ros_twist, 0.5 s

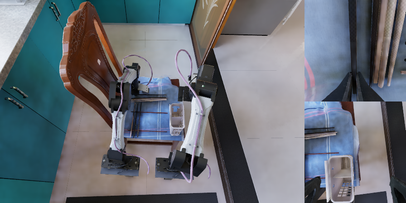R 282 -201 311, 46 -1 -89, -3 -100 0, 90. L 460 116 23, 0 0 -100, -100 1 0, 5. Camera -140 -36 970, 50 3 -87, 6 -100 0

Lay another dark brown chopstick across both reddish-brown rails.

right_twist: {linear: {x: 0.000, y: 0.000, z: 0.000}, angular: {x: 0.00, y: 0.00, z: 0.00}}
right_gripper: {position: 0.090}
left_twist: {linear: {x: -0.052, y: 0.002, z: 0.061}, angular: {x: 0.01, y: 0.01, z: 0.23}}
left_gripper: {position: 0.000}
